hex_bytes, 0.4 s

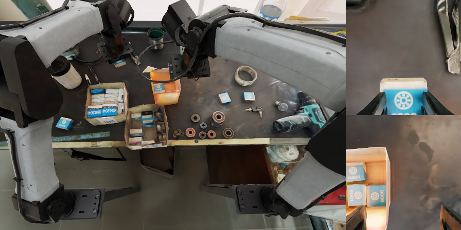R 52 408 338, -3 92 40, 99 -2 13, 73. L -209 462 448, -22 93 31, 87 4 49, 35. Camera 548, 2 91 41, 100 -2 0

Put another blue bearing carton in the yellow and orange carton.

751A308097D980385B5C66F795866978F80A90AAF5
